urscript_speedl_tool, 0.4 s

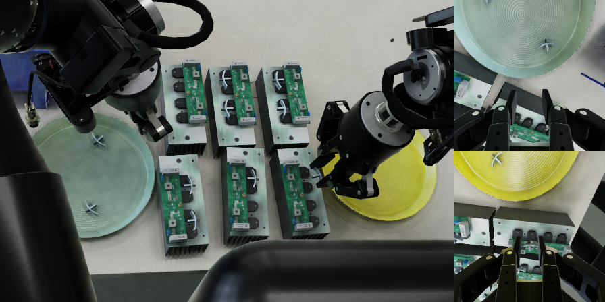R 268 755 316, -15 99 -4, 25 0 -97, 26. L 14 765 384, 12 99 12, -60 -2 80, 34. Camera 850, 16 90 40, 98 -17 0

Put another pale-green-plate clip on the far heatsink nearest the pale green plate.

speedl(in_tool([-0.166, 0.054, 0.032, 0.10, -0.02, 0.60]), a=5) # right
rq_move(255) # right
speedl(in_tool([0.131, 0.053, 0.039, -0.05, -0.02, -0.53]), a=5) # left
rq_move(159) # left
